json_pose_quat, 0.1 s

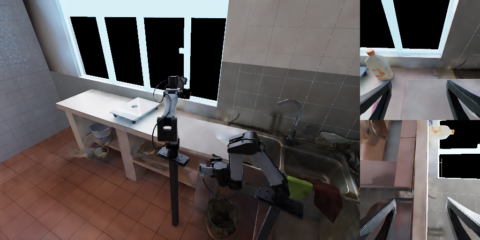R 74 72 29, 75 64 -15, 11 10 99, 79. L 266 382 346, 94 9 -32, 10 -99 1, 84. Camera -717 -184 817, 73 45 -52, 52 -85 -1
{"right": {"position": [0.074, 0.072, 0.029], "rotation": [0.273, 0.315, 0.689, 0.593], "gripper": 0.079}, "left": {"position": [0.266, 0.382, 0.346], "rotation": [0.026, -0.810, -0.044, -0.584], "gripper": 0.084}}

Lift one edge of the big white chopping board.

{"right": {"position": [0.081, 0.078, 0.028], "rotation": [0.276, 0.311, 0.688, 0.594], "gripper": 0.068}, "left": {"position": [0.265, 0.382, 0.346], "rotation": [0.027, -0.810, -0.044, -0.584], "gripper": 0.085}}
